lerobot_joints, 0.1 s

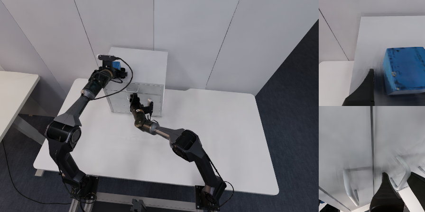R joints 54 128 -92 69 -32 40, 447 125 217, 87 39 -30, -33 2 -94, 37. L joints -14 103 -96 19 33 -24, 531 218 356, 83 -1 -56, -1 -100 0, 82. Camera -133 -50 1034, 56 2 -83, 7 -100 2
{"right_j1.pos": 54.0, "right_j2.pos": 128.3, "right_j3.pos": -91.9, "right_j4.pos": 69.3, "right_j5.pos": -32.3, "right_j6.pos": 39.7, "right_grip.pos": 38, "left_j1.pos": -14.4, "left_j2.pos": 102.5, "left_j3.pos": -95.5, "left_j4.pos": 19.4, "left_j5.pos": 32.8, "left_j6.pos": -23.7, "left_grip.pos": 82}

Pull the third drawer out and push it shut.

{"right_j1.pos": 53.9, "right_j2.pos": 128.4, "right_j3.pos": -92.0, "right_j4.pos": 69.9, "right_j5.pos": -31.2, "right_j6.pos": 39.3, "right_grip.pos": 39, "left_j1.pos": -14.3, "left_j2.pos": 104.2, "left_j3.pos": -94.2, "left_j4.pos": 19.0, "left_j5.pos": 34.1, "left_j6.pos": -24.7, "left_grip.pos": 83}
